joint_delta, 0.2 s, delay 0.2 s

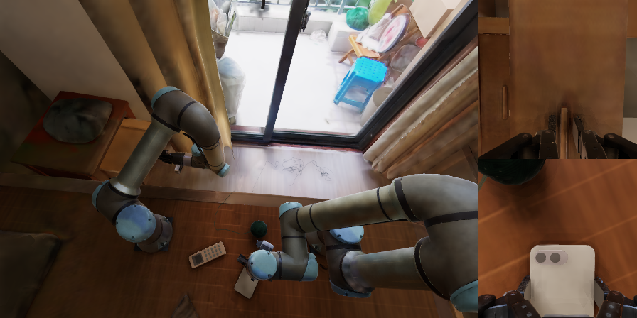R joints 179 -95 148 -144 -90 -62, -128 -57 366, 0 0 -100, -47 -88 0, 72. L joints 53 -27 111 -84 -30 -90, 446 479 232, 12 99 1, -1 -1 100, 22. Camera -163 21 1349, 47 -1 -88, 1 -100 2

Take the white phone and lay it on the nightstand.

R500455484561500500460 L468471505524468505565
